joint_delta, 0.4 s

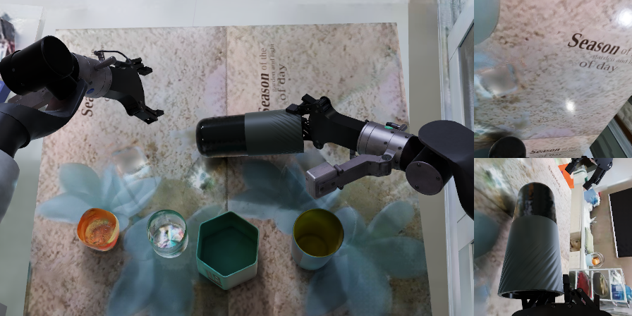R joints 72 32 -111 -57 9 -28 -5, 603 -54 95, 51 78 -38, 50 9 86, 10. L joints -86 28 112 -41 128 -8 52, 635 191 113, 30 -45 -85, 94 27 19, 70. Camera 121 43 1077, 38 0 -93, 0 -100 0

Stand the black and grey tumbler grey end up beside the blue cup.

R610582475346472618610490 L500500500500500500500501
